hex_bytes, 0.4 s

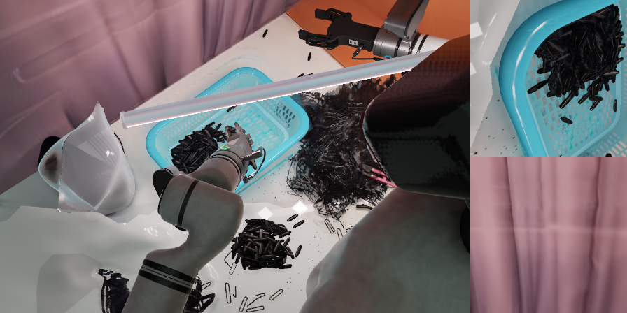R 161 642 611, -81 26 53, 55 2 83, 62. L 21 679 360, 19 74 65, -40 -54 74, 4. Camera 789, 0 90 43, 100 0 0

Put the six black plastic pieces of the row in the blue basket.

8008008008008008000009578E09B67318348B3FFF
